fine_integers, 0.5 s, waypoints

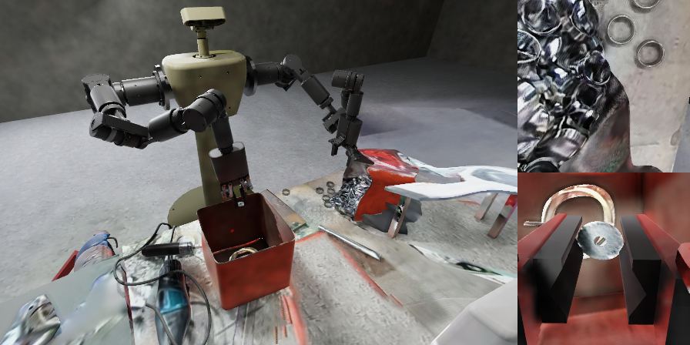R 485 -89 259, -2 16 -99, 14 98 16, 19. L 390 430 203, -6 3 -100, -100 -4 6, 78. Camera 1097 -350 821, -73 39 -56, 47 88 0
48476,-8897,25896,-2186,-30908,-2514,1882,39027,43042,20322,22430,-21671,-989,7760

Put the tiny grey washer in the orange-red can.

49227,-8879,25425,-2181,-30859,-2700,1640,39027,43043,20322,22436,-21673,-985,7760
